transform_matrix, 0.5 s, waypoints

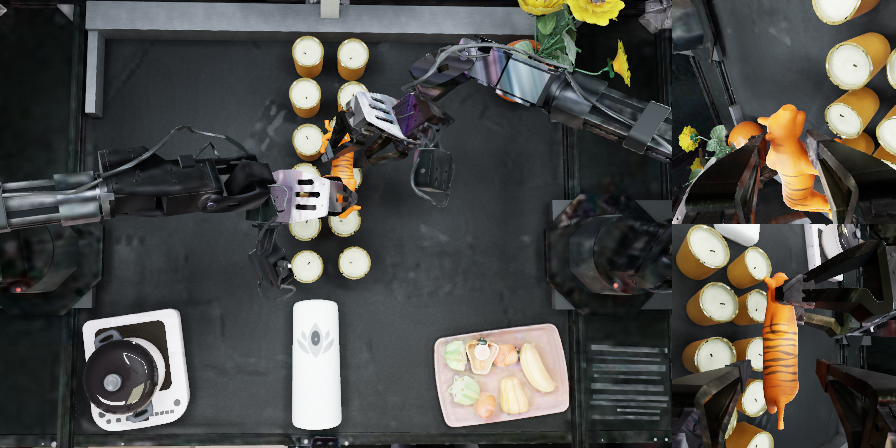R 129 -23 170, -42 65 -64, 0 70 71, 54. L 73 -15 174, 1 -72 -70, 10 69 -71, 28. Camera -9 6 856, 7 -3 -100, 0 -100 3
right matrix: -0.906 0.004 -0.423 0.129 -0.298 0.703 0.645 -0.023 0.300 0.711 -0.636 0.170; gripper: 0.054
left matrix: -0.995 0.100 0.009 0.073 0.063 0.694 -0.717 -0.015 -0.078 -0.713 -0.697 0.174; gripper: 0.028

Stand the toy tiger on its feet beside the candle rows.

right matrix: -0.904 0.010 -0.427 0.128 -0.293 0.713 0.637 -0.025 0.311 0.701 -0.641 0.160; gripper: 0.000
left gripper: 0.000
